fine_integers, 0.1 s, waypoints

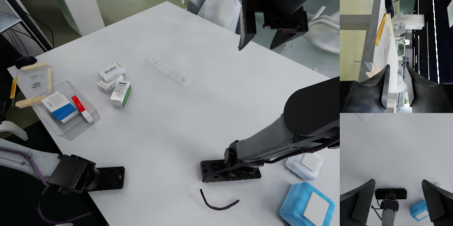R 271 -273 319, 46 -1 -89, -2 -100 0, 87. L 299 638 68, 96 29 -8, 8 -1 100, 28. Camera -83 -2 552, 52 -6 -85, -7 -100 3
27071,-27279,31881,30480,-229,7368,8693,29904,63798,6843,11354,14714,13977,2836

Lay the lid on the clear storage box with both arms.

27057,-27275,31892,30481,-229,7371,8700,28890,63829,5629,10577,14410,14043,2922
